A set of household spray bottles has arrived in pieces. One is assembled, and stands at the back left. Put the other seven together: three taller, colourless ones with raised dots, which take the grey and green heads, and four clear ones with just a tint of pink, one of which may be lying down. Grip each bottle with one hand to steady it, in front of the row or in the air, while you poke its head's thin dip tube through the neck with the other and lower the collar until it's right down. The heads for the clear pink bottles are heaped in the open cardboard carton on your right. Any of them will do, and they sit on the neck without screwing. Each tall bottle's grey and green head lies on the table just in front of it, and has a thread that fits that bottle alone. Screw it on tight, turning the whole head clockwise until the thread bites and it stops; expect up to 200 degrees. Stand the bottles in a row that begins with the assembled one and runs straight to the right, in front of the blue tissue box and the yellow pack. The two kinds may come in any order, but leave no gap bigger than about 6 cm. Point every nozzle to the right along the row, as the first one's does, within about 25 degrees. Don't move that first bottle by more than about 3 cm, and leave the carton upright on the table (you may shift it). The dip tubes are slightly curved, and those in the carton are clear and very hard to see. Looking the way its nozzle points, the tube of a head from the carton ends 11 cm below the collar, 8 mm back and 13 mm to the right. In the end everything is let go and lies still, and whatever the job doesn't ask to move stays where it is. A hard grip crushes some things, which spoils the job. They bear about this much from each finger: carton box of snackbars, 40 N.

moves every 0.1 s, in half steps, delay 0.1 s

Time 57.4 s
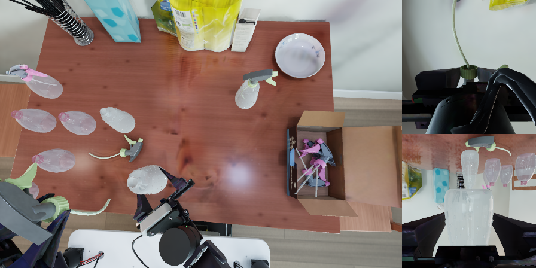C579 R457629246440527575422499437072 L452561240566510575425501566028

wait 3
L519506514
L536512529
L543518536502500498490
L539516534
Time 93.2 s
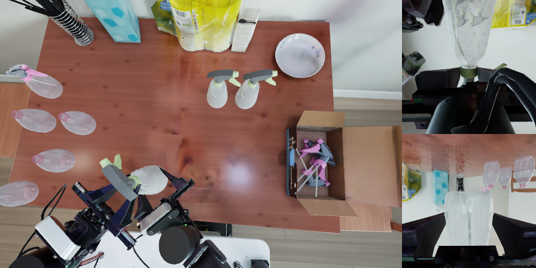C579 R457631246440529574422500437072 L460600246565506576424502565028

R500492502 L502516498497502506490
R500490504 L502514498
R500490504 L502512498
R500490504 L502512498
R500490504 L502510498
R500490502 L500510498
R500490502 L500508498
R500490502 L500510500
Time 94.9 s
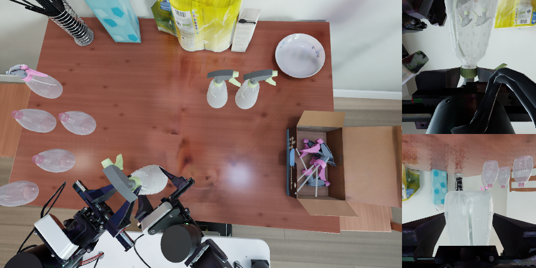C579 R457630246436529571426499433072 L460600245571505570430502571028

R496500496500452500490 L498518498497544506490
R497502494500452498490 L501516494497546506490
R497506492500452498490 L503514492498548504490
R497510490498450496490 L505514490498550504490
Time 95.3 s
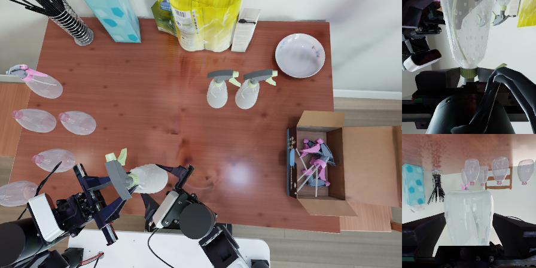C579 R457629246418527551447499415072 L459600246587506549450501587028

R495510486498448496490 L505514486498552504490
R494508481498446498490 L503512484498554504490
R494510477496444498490 L504514482498554504490
R494510473496458498490 L504516480498538502490
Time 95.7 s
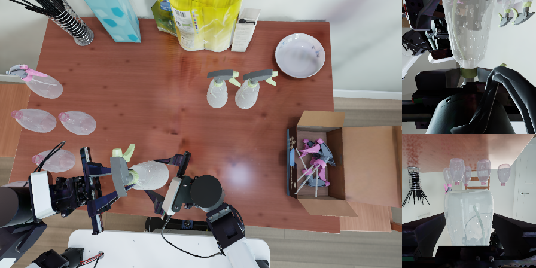C579 R457629248408527530469500405072 L459600247597507524476500597028

R493508467496472500490 L504516478496522502490
R493502469496480502490 L504512480496512502490
R493500471494482501490 L504510482496510502490
R493502471494482501490 L503510484496510502490
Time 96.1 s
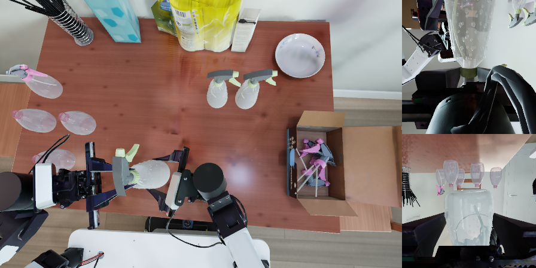C579 R458630248407529523477501403072 L459601247599507516484500599028

R493502471494482503490 L505512484496510502490
R492502473496484504490 L505512484496510502490
R492500479496488502490 L503510488496508502490
R493500483498490502490 L503510490496506502490
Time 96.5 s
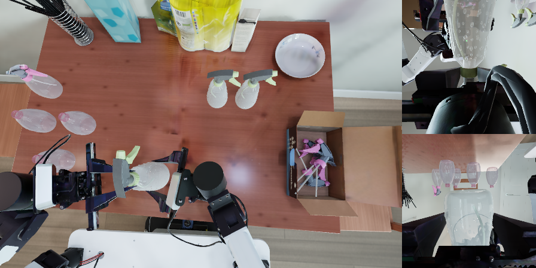C579 R458630247406529518480499402072 L459601246599507513487500599028

R495500488498492502490 L503510494
R495498490 L502510496
R497498494 L502508498
R498500496 L502508500
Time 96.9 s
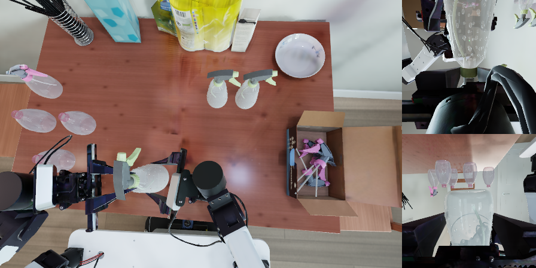C579 R457630245405528515483497401072 L460602245599507511489501599028

R498498496 L502510500
L502508500
L502508500
L502510502
L502508502
L502508502
L502508502
R500500498502482500490 L502508502498510502490
R498500496502466500490 L502508502498520502490
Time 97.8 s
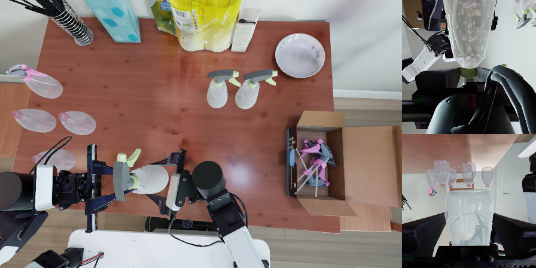C579 R457630245405528513486497401072 L459601244599507510490500600028

R501504494500454500490 L502510500498528502490
R503506488498450500490 L502512496496530502490
R504504480498448502490 L503510492496534502490
R502500472496444504490 L501510486494536501490
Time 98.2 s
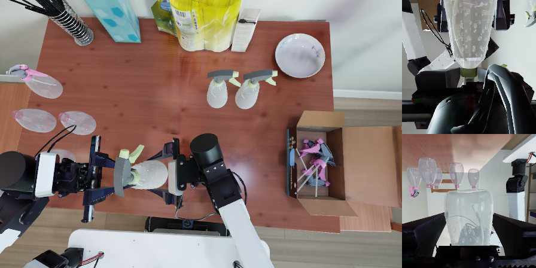C579 R457630248405530491509499400072 L459602247600508497503499600028

R503496466493458507490 L502506480496528500490
R505496464491478509490 L504504480496518500490
R502488472493490511490 L503498484498512498490
R500488478491492511490 L503496492500508498490
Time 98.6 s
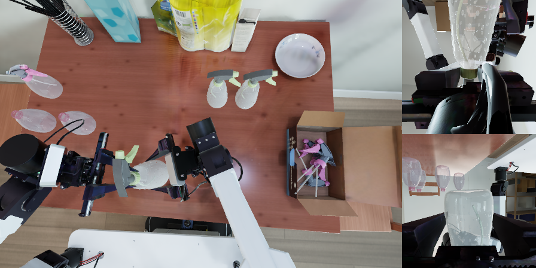C579 R457631247409533475526500404071 L459603245598509485515501599029

R500488478491492511490 L503496494
R500490478489494511490 L502498496
R500490482491494509490
R499490486491496507490
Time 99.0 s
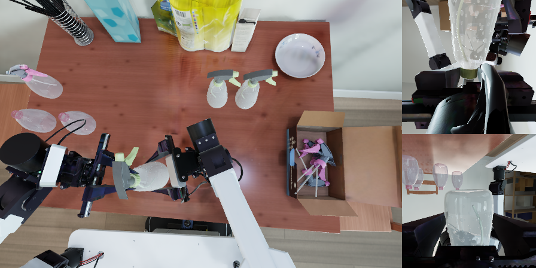C579 R457631246409531473528499404071 L460603244598509482518502598029

R499490492493498505490 L502498502
R499492494495498506490 L502498504
R498494496 L501500506
R498494496 L501502506
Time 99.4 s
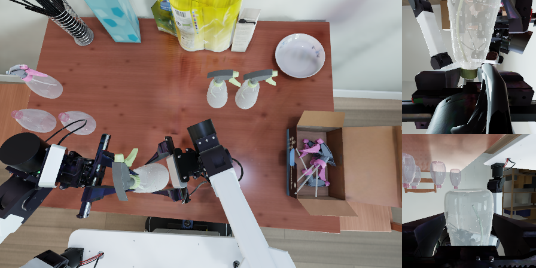C579 R457630245409529472529499404071 L460602244598508480519502598029

R500496498 L499504506
L499504506
L501504506
L501504508
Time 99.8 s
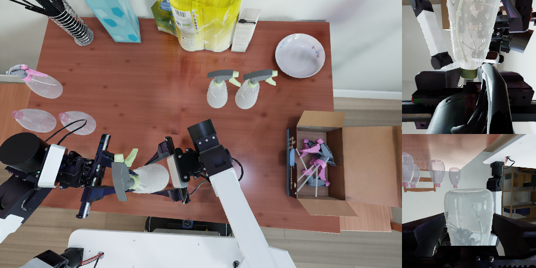C579 R457630244408528471530498404071 L460602244598508480520502598029

L501504506
L499504506502496500540
L501504508502496500540
R500506502 L501504508502494500540
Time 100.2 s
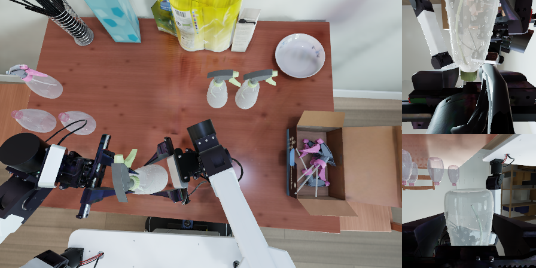C579 R457627244408523469531499405071 L460603243598508479520503598044

R507534509502506482490 L501494510506494499533
R507556513502508472490 L499480506512498497519
R507554513502508472490 L498482502510498497509
R505544510504506476490 L498490502506498499500
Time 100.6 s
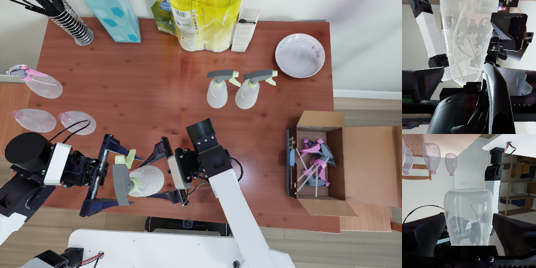C579 R456624243407518468532500405071 L460604244598509481518505598087

R505532508504506482490 L498496502
R503524506503504486490
R504514504503502492490 L465490509500488502500
R502508502503502494490 L430480516499476506500
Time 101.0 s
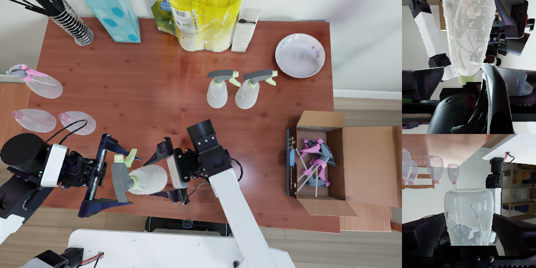C579 R457628244408525470530498405071 L459603245598509483516503599087

R509518531502526498490 L422490521491464511500
R517528562502550500490 L436508522478460516500
R518526592506564503490 L450526526470456519500
R517522598504568504490 L458534526464454521500
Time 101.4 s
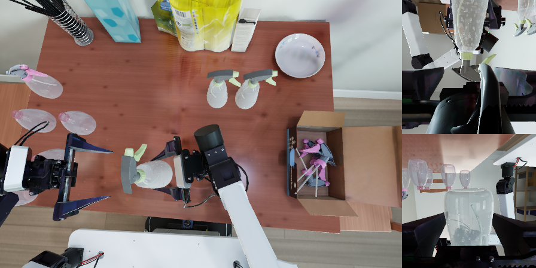C579 R459634249405528488512498401071 L446601249599516505494509599087

R518522594504570504490 L461540529460452523500
R522520594504570504490 L459542529458450522500
R524518594506570505490 L459544529460448521500
R524522592506570505490 L459538529464446521500
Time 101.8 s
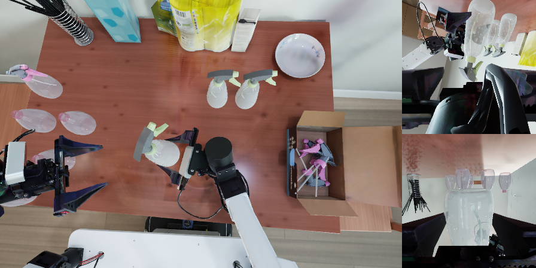C579 R463641265408528528470498405071 L438608254590533528462528588087

R524524588506568505490 L459540531466444521500
R526522589506570505490 L457542530466442521500
R528520589506570505490 L455540530470440519500
R530520587506570505490 L453538530472440520500
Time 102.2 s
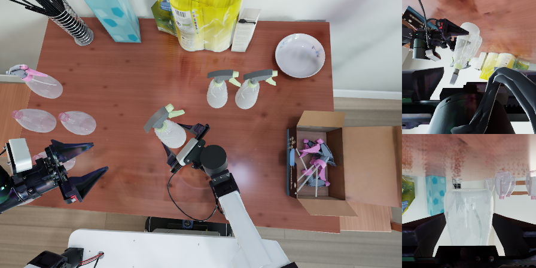C579 R467648280428528564434499425071 L431616260570553548430536562087

R532520587508570505490 L453536530476438520500
R533520585508572505490 L453538530478438520500
R535520583508570505490 L451540530482438521500
R535520581506570505490 L451538532488438521500
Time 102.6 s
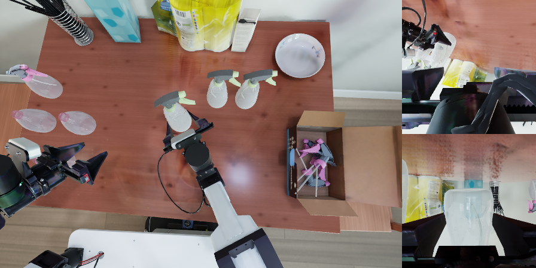C579 R471654295460526588409500459071 L423623265541568560409532526087

R533520579506558505490 L449538532492436523500
R528522575504546502490 L447538533496434524500
R520522570502526502490 L445538533502432524500
R514520569502514500490 L445536531508434527500
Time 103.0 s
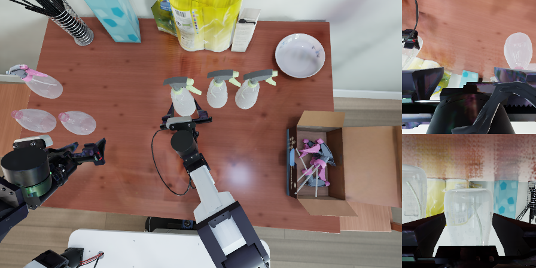C579 R475659310490524596401500489071 L414631271505575565402517488087

R511520557502508500490 L445534531514436527500
R506522543 L443532533518440528500
R502524522 L443532533523442530500
R501522510 L445530535527444533500
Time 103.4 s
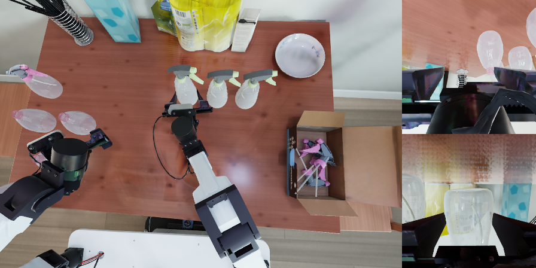C579 R476664320494524597400500494071 L405640276467569565412502453087

R502522504 L445530533535448535500
R502518504 L445530533539450536500
R502508504 L445530531541452538500
R502504502 L445530531541452538500
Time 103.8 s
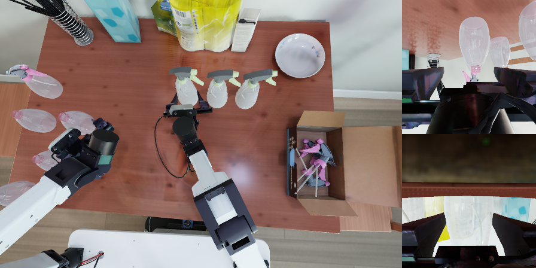C579 R476668321494524597400500494071 L395647283434545560431496428087

R502504500 L464512519528470525500
R502504500 L484498505515486511500
R502506500 L496488500506496505500
R502504500 L498494498
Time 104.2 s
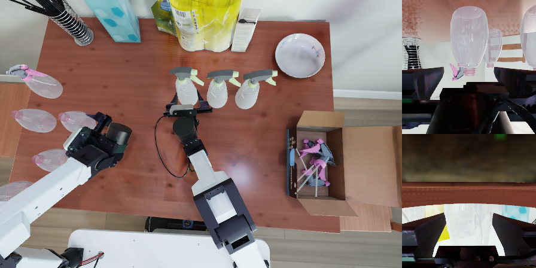C579 R476668321494523597400499494071 L390650287421528554444501417087

R502504498 L496498496
R502504498 L496500496
R502504498 L498500498
R502504498
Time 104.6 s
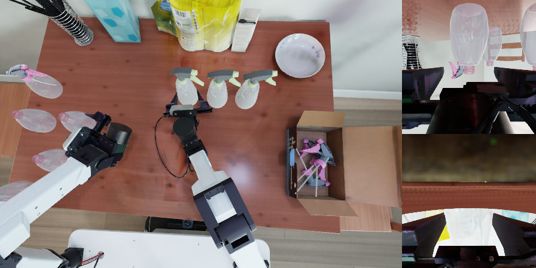C579 R476668321494523597400499494071 L389650286420527553445501417087

R502504498
R502504500
hold
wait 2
R502504498500500500517
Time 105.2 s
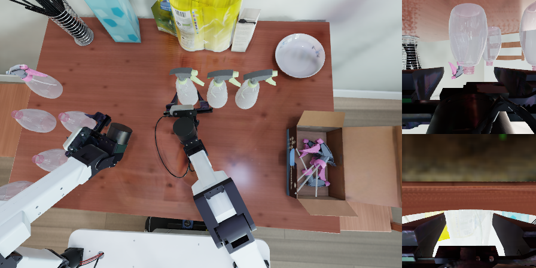C579 R476668321494523597400499494071 L389650286420527553445500417087

R502502498500500500517
R502502500500500500515
R498488504
R496484504
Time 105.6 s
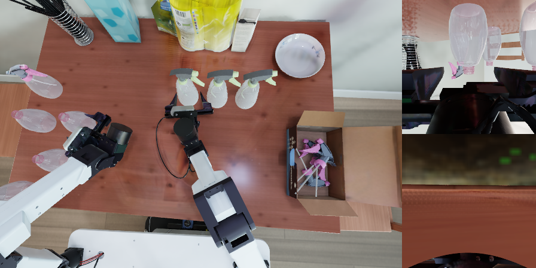C579 R477670320495525597400500495087 L389650286420527553445500417087

R496488502
R496490502
R499480468
R502468436
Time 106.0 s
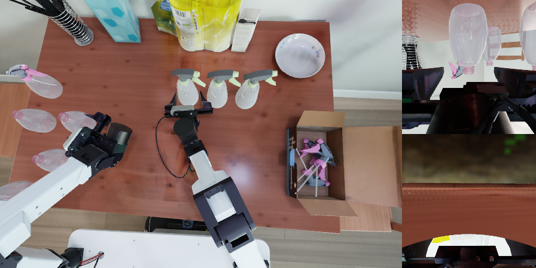C579 R477669320495524597400500495087 L389650286420527553445500417087

R509452424498500500500
R516446429496502500500
R545434444486508499500
R565428451476512496500
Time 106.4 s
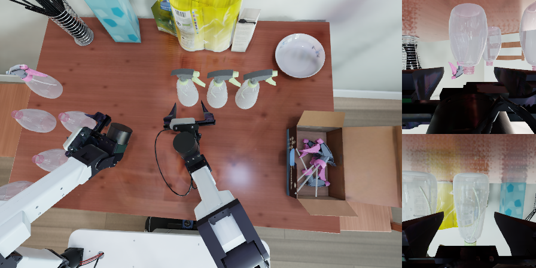C579 R479659307494526596400500494087 L389650286420527553445500417087

R586434455468516495500
R599454452460518494500
R609484445452520496500
R612496442450520500500
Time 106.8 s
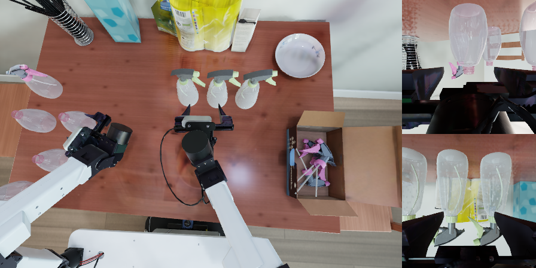C579 R495645299504542591400502504087 L389650286420527553445500417087

R614506438449520506500
R612510436449522508500
R612512436449524512500
R610514433448524516500
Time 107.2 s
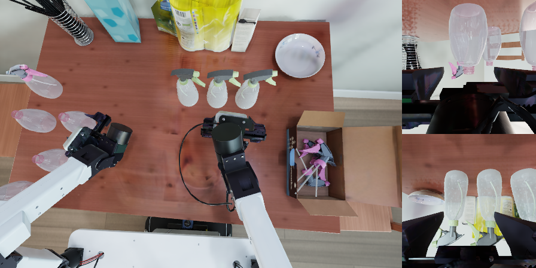C579 R517643289514567573401503517087 L389650286420527553445500417087

R612512432450526520500
R610510431452526522500
R608510431454528524500
R604512431456528526500
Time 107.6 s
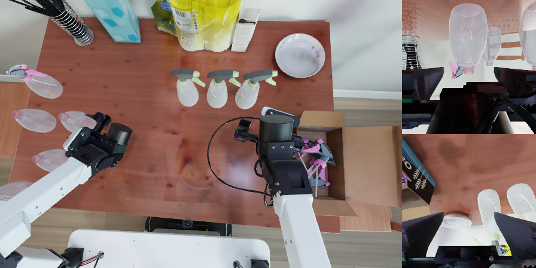C579 R540644279516586548406498534087 L389650286420527553445500417087

R604516431455530530500
R604518431457532532500
R600518431459532535500
R596514432461530537500
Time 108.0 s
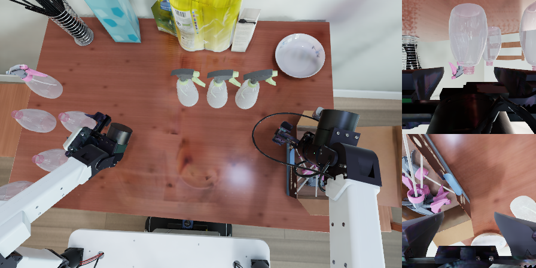C579 R562646269506597522417493555087 L389650286420527553445500417087

R598504432462532539500
R599496430464534541500
R555496449475522528500
R509498469484506517500
